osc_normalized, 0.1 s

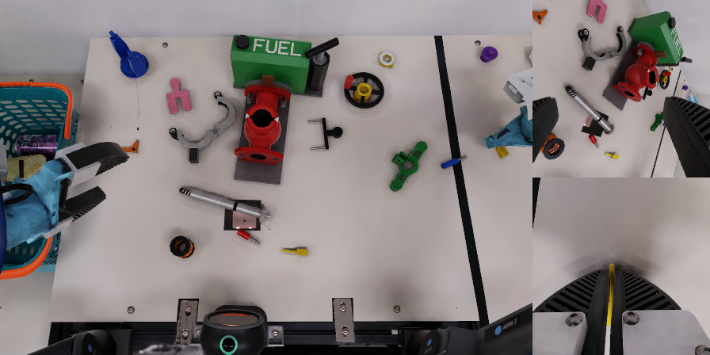R 389 -476 14, 18 5 -98, 31 -95 1, 3. L 256 216 206, 60 -48 -64, 34 -58 74, 93. Camera 106 -15 709, 28 1 -96, 0 -100 -1

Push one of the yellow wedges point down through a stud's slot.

[0.000, 0.000, 0.000, 0.000, 0.000, 0.000, 1.00, 0.012, 0.017, -0.046, 0.076, -0.028, 0.026, -0.13]
